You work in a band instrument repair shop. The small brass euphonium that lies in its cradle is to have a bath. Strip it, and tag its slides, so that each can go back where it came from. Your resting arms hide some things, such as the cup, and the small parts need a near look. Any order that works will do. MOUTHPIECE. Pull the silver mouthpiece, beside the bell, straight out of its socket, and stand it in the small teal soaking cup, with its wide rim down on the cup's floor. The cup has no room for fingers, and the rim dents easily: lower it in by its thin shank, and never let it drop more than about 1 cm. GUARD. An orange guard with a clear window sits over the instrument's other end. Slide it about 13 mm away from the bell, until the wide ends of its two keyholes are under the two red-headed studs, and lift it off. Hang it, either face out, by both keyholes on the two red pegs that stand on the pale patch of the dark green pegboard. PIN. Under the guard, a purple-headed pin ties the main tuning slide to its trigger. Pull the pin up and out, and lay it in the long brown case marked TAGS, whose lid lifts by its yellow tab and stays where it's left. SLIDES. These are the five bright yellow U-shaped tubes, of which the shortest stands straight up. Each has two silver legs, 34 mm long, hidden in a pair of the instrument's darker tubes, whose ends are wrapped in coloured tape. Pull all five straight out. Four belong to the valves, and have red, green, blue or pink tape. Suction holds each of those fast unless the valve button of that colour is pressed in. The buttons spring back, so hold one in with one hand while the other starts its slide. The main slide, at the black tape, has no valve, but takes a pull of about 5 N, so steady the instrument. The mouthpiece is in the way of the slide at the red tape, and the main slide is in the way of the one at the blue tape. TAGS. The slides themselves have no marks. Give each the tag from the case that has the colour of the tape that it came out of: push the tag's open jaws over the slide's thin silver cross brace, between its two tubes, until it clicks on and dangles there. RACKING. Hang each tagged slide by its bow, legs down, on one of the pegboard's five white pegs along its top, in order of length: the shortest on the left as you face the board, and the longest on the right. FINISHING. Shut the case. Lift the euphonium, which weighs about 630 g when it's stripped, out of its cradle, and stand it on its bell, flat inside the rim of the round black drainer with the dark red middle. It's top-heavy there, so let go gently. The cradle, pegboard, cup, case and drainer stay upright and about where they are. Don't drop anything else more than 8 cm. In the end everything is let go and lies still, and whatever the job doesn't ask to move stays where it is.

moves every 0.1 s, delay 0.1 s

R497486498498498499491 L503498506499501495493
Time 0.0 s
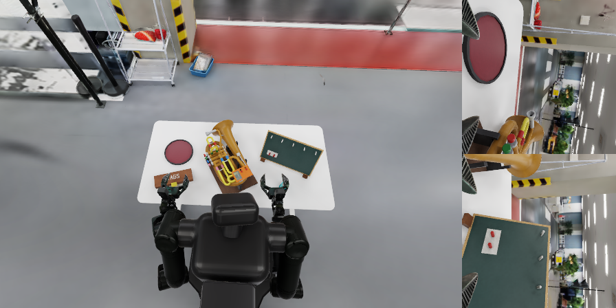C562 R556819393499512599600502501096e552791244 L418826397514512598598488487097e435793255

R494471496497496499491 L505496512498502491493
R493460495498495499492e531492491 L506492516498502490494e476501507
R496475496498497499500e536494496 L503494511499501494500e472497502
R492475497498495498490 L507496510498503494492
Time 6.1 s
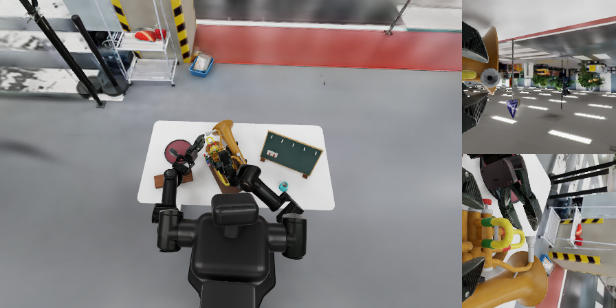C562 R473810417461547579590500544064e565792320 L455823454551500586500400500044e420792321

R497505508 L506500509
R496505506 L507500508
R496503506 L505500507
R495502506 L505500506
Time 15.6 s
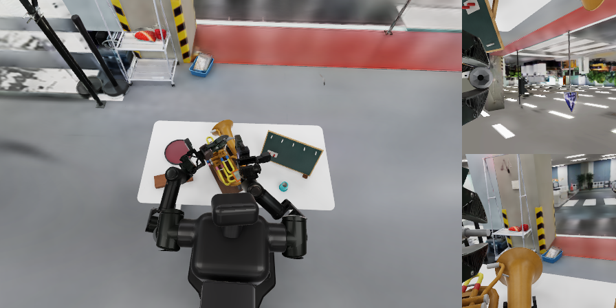C562 R502780425475534591501594465028e568796311 L493779424579500561502400497029e414795308

hold
R500500500500501500472
R500501500499501500472
R499501500499500500481
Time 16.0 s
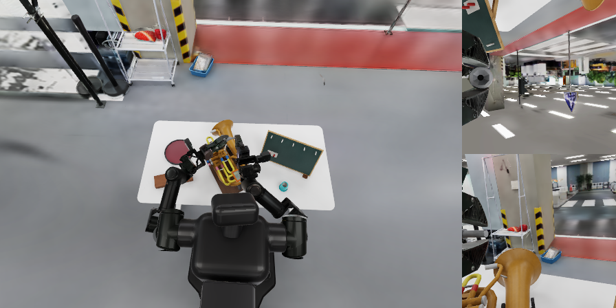C562 R502780426476534591501594465014e569795312 L493779424579500561502400497029e414795308

R500500500500500500492
R500500500500500500492
R500500500500500500492
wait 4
L500500499500500500516
L500500499500500500516
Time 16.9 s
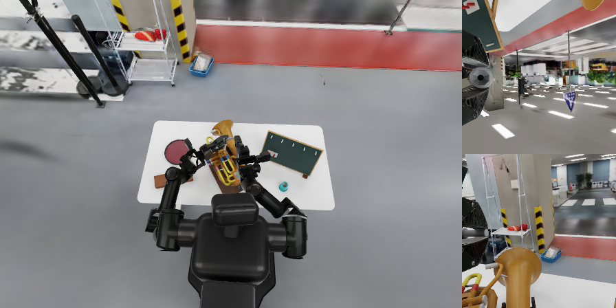C562 R502780426476534591501594465009e568795313 L493779424579500561502400497030e414795308

L500500500500500500513
L500501500500500500506
hold
hold
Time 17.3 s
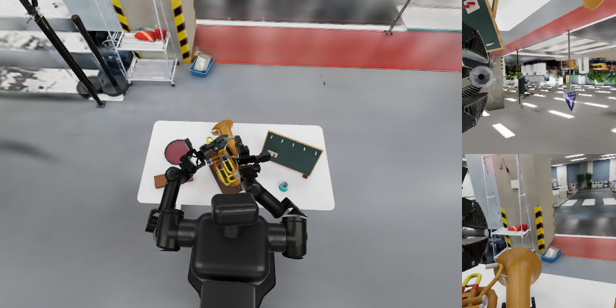C562 R502780426476534591501594465009e568795313 L493779424579500561502400497044e413794308

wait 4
L488502491500500501500
L477503481500500503500
L470504478500500504500
L482503486
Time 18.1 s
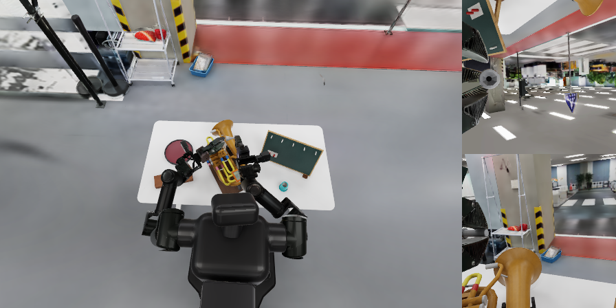C562 R502780426476534591501594465009e569795313 L487780419579502561505400497044e410794304

R515498498e518495501 L486507490499500506496
R529496497e531493496 L485509488499501510500
R538492498 L481511488499502512500
R524495498 L488507493500501508500
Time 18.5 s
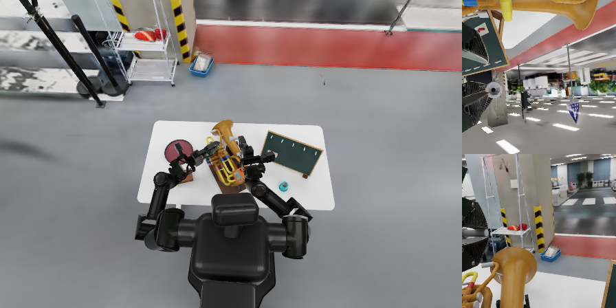C562 R509779425475535591501593465009e576793312 L480783414579511560515401498042e403791300

R524500494501498497492 L488507492500501508495
R528504489501496494492 L485512488499502511495
R536504490502497492492 L481511489499501512500
R529509484502494489492 L479514486499502515494
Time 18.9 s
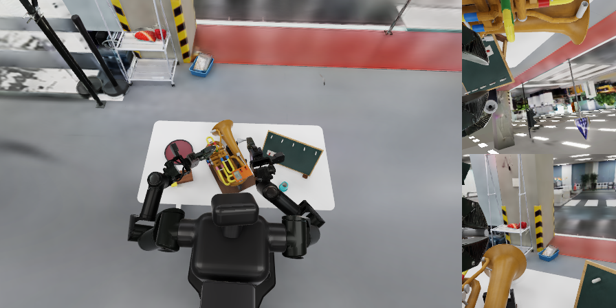C562 R520780421474535590508594466009e588790306 L474788411578523558529404498038e396787298

R527515480503492486492e544478472 L476517483499503517495
R518511487502495490492e526486481 L484510490500501511500
R519512486501495490492 L484510489500501511494
R521513481502492487492 L478516484499502516495
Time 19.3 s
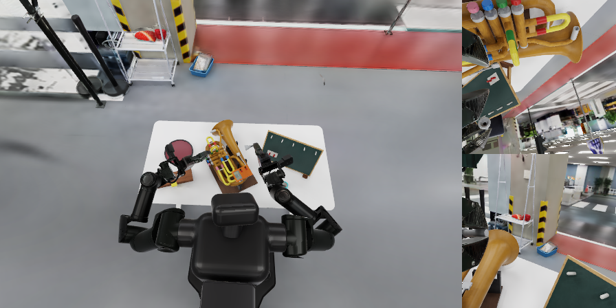C562 R528784415471536588525592470009e603782297 L466793405574538556547412497033e389781296

R518511487501495490492 L483510490499502512500
R517511487502495490492 L484510489499502511494
R520513481503492487492 L478516485499502515495
R517512486501495490492 L484511490500501511500
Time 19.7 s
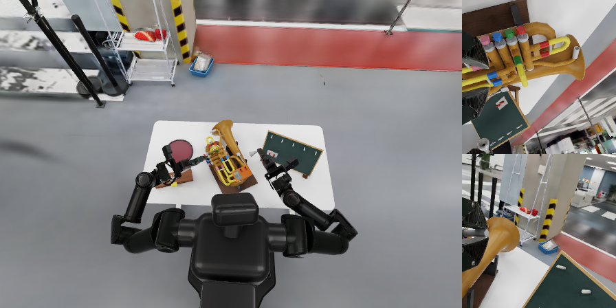C562 R535788408468538587542588477009e614771291 L458799400567552554563422497027e384776294

R516511486501495490492 L485511489500502511494
R520514481502492487492 L478516484499503516495
R516512486501494490492 L483510489499501511500
R516512485501494490492 L484510489499501511494
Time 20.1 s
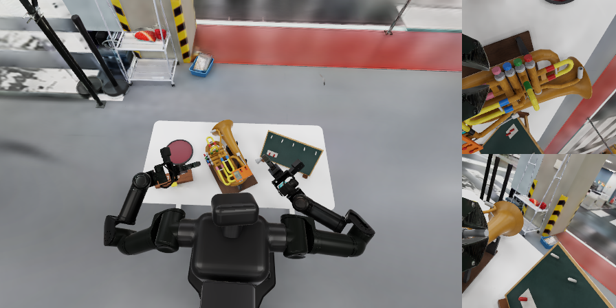C562 R542793402467542585557580483009e624754287 L450805396557563552576435495022e380771291

R520514480502492487492 L478516485499502516495
R516512486501495490492 L485510489500502511500
R515513485501494489492 L485510488499502511494
R520514481502492486492 L478515485499503516495
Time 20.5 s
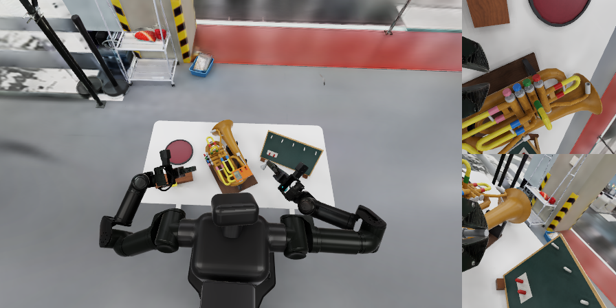C562 R548797396466544583569572490009e628736288 L443810391546573550586450494017e377768289

R516514485500494490492 L485510490500502511500
R515514484500494490492 L485510489499501511495
R521515480502492486492 L477515484499502516500
R516513485501495490492 L486510489499502511500
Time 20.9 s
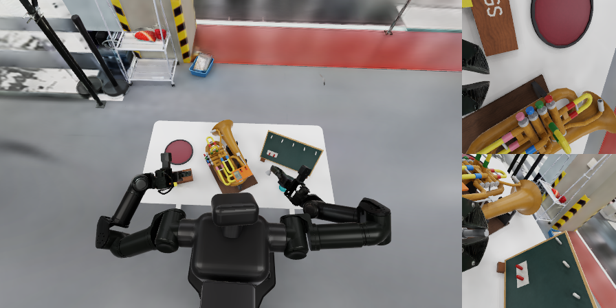C562 R555802389465548580580559500009e628720293 L435815386532581549594467492011e375765287

R518515485501495490492 L486511489499502511500
R522515481502492487492e493477511 L478515485499503515500
R518514485500495491492e495483510 L486510488499502510500
R517514485501495490492 L485510489499501511491
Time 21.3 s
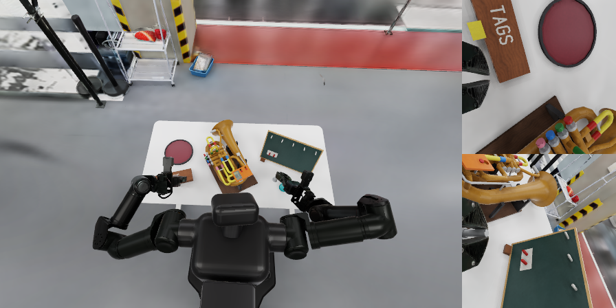C562 R562807383465552578588546509009e626710296 L427821381519586547598485489009e374762285

R521515481503492487492 L477515485499502516491
R518514485500495491492 L487511488499502510500
R518513485500495490492 L498503495
R521514482503492486492 Le498495500
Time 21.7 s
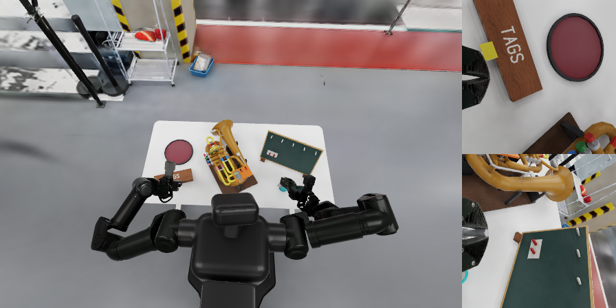C562 R568811376466555576593533518009e625707298 L421825377506588546599500487000e374761284

R519513486501496490492 Le498495500
R517511487500496492492
R515509486502494491492
R518512486501495490492
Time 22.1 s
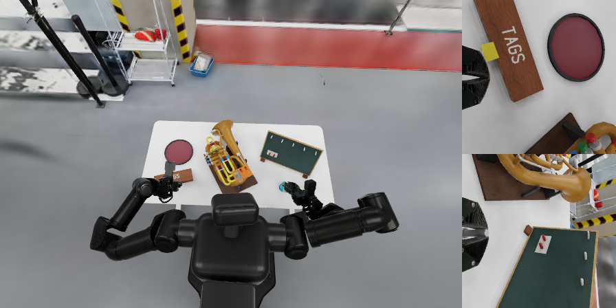C562 R574816370467558575594518528009e624705299 L421825377506589546599500487000e373760284

R511508492500498494492
R509506494501498495492
R508506492501497495492
R510507492500497495492
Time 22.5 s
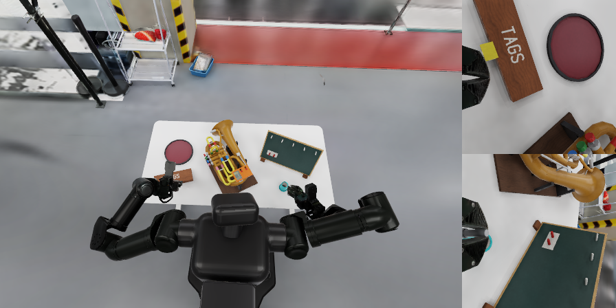C562 R578819367469560574594509532009e624705300 L421825377506588546599500487000e373760284

R507505494501498496492
R507504495501498497492
R506504495500498497491
R506503495500498497491
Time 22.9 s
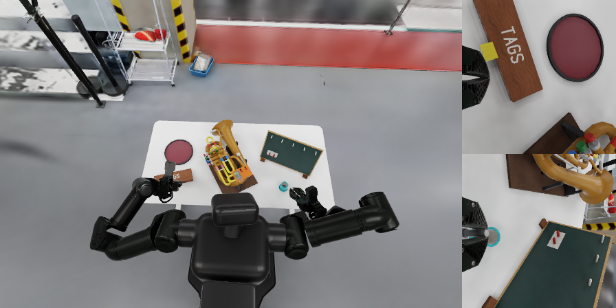C562 R581820364470561573593503536009e624705299 L421825377506588546599500487000e373760284

R506504495500499497491
R505503496
R502501498
hold
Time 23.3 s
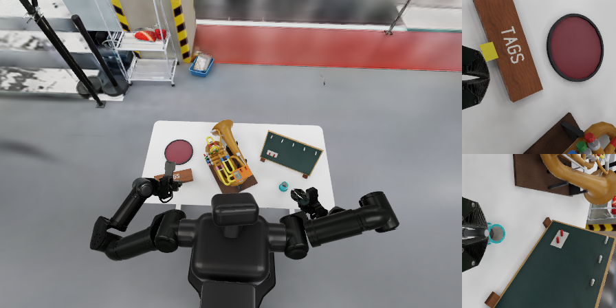C562 R582821363470562573593501537009e624706299 L421825377506588546599500487000e374761282

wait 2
R496500509507499502491 L495513497508497500500
R493500519514499505491 L489526494515494500500
R492502523516501508491 L490534483514492499500
R492501523516501508491 L489532485515491499500
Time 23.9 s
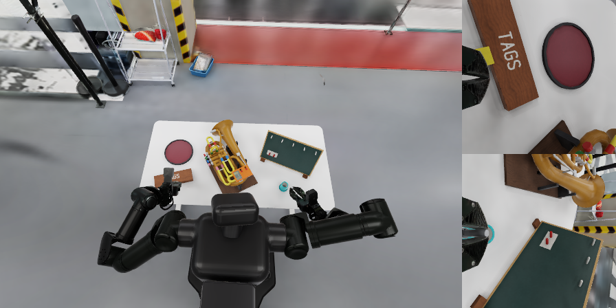C562 R580822367467551580592500539009e627715294 L417831378503580560600502492000e382768268

R492500524517501508491 L490535483515492499500
R492499525517501508491 L491538480514492499500
R493502522515501507491 L492539485510493498500
R494503521514501506491 L493538493508495498500
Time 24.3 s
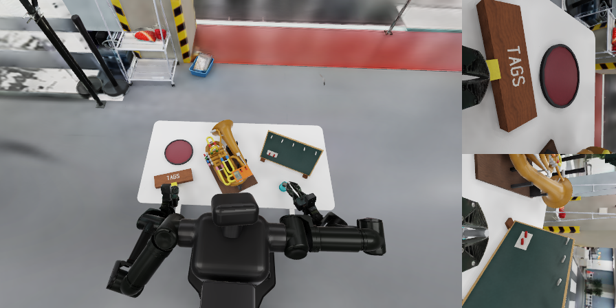C562 R577822376463528589592500538009e628737284 L411842375496562578600502504000e395770248

R498507514508501503491 L493525506505497500500
R501510507503501501491 L496517512
R500506503 L496505520
R500502502 L496503519
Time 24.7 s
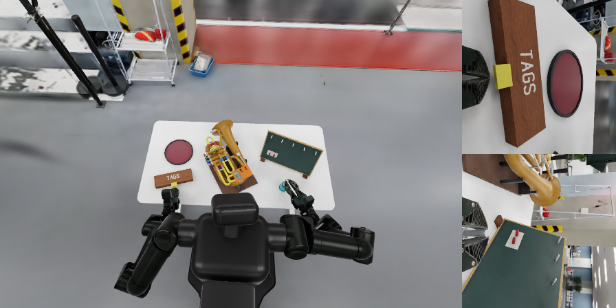C562 R576826380463518591593500538009e625751279 L409851377493558581600501508000e400774248

R500499502 L497487512497500499500
L498471507495500499500e491497505
L498471507497500500500e495498503
L497472510496500500500
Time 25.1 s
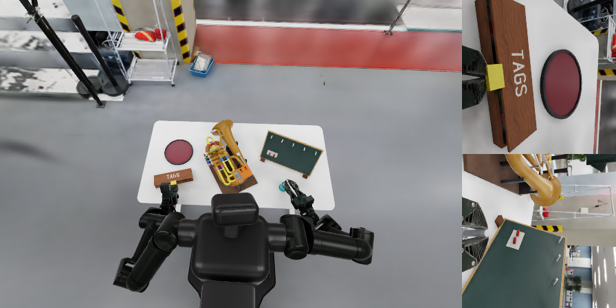C562 R576826380463517591593500538009e624752278 L408845381494562578600500508000e397775252

L497470513492500499500
L496472515496500500500
L494473521497501501500
L494477521492500500500
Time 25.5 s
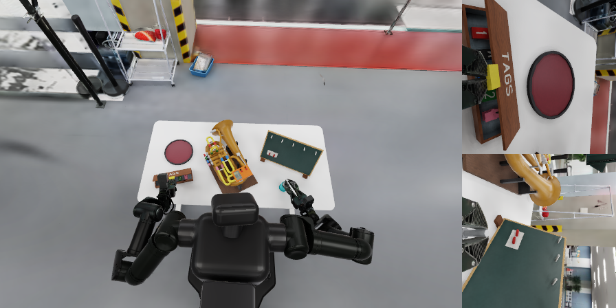C562 R576826380463517591593500538009e624752278 L408836385494569572600500508000e393777260

L492476523496500500500
L492481528496500500500
L491487529492500499500
L493485528496500499500
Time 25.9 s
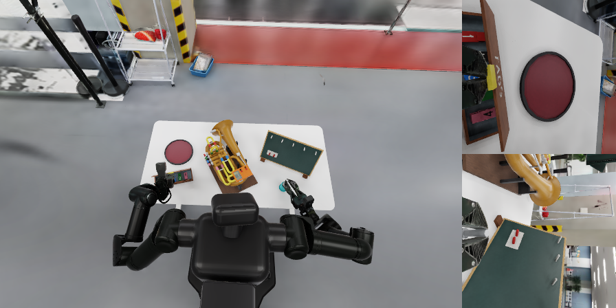C562 R576826380463517591593500538009e624752278 L406830393495577564600500508000e389780276

L492491529496500500500
L494499531492500499500
L493496527494500500500
L501497499497502500514e489487506
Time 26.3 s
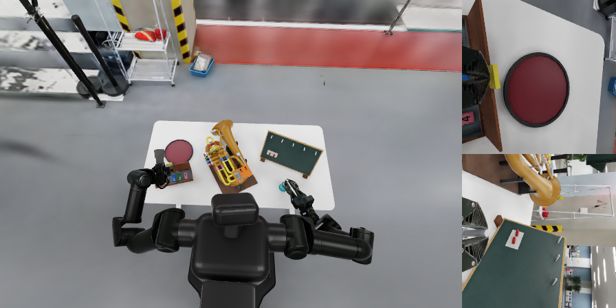C562 R576826380463517591593500538009e624752278 L403827404495582557600500508000e386778294

L508501473497503500510e488488480
L508504464496504500508
L505503476497503500500
L504502480498502500511
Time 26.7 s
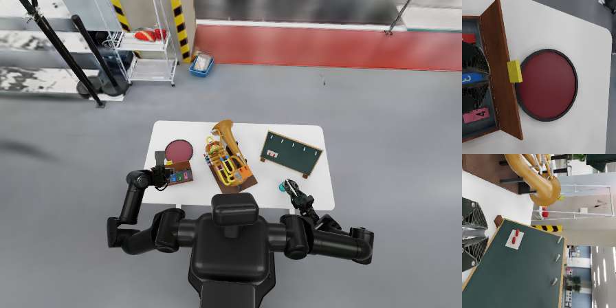C562 R576826380463517591593500538009e624752278 L405827397498584554600500504009e382774291

L505501480498502500511
L505502481498502500508e493490486
L504502485e492488488
L503502487498501500500
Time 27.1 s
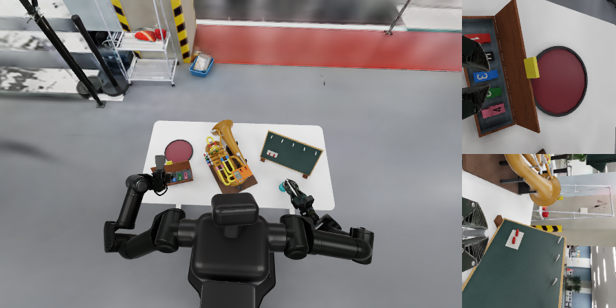C562 R576826380463517591593500538009e624752278 L406827390499585552600500502019e381773286

L503502489
L501501492499501500500
L502501492
L503501492
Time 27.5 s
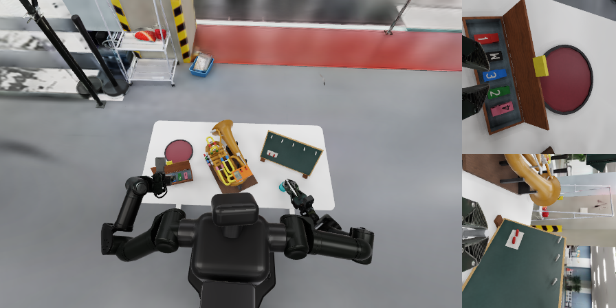C562 R576826380463517591593500538009e624752278 L407827386500586551600500501019e380771283

L503502491499501500500e497494494
L502502493e496493496
L501501497
hold
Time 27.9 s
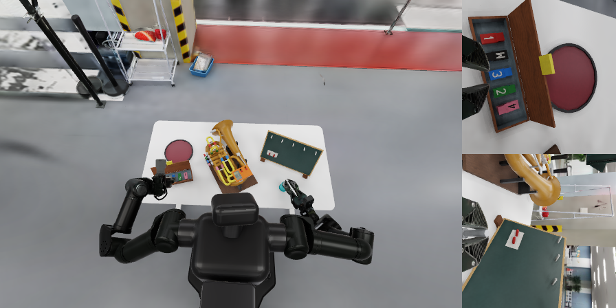C562 R576826380463517591593500538009e624753278 L408827383500586550600500500019e379769281

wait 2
R500504499
R500508499
R500511500
R499512500
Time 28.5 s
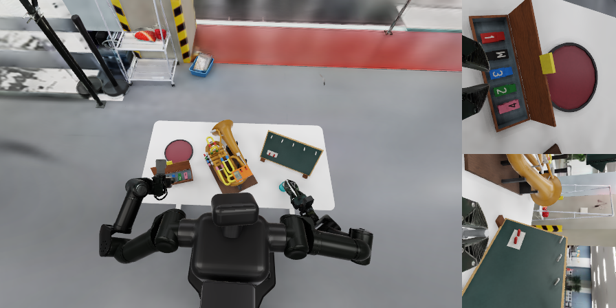C562 R576828380463517591593500538009e623755278 L408827383500587550600500500019e379769281

R500514499
R500515499
R500513499
R500507499
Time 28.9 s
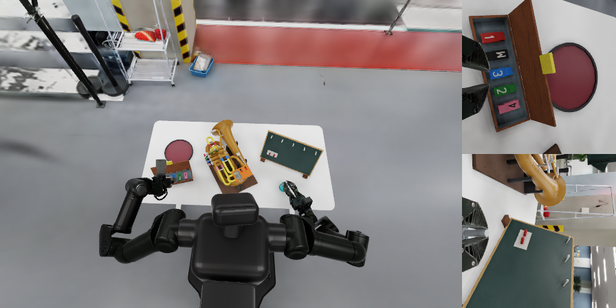C562 R576833380463517591593500538009e621760276 L408827383500587550600500500019e379769281

R500506499
R500507499
R500508499
R499508499
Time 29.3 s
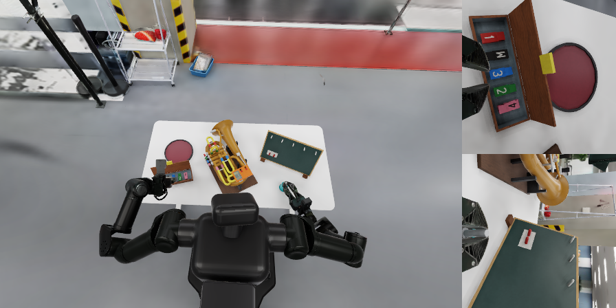C562 R576836380463517591593500538009e620762276 L408827383500587550600500500019e379769281

R499508499
R499505499
hold
hold
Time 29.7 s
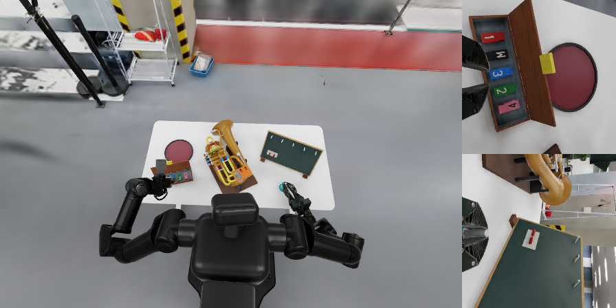C562 R576838380463517591593500537009e618765276 L408827383500587550600500500019e379769281

hold
hold
R500500500500500500519 L508487500
R500500500500500500519 L516475500500501500500
R500500500500500500516 L519469503
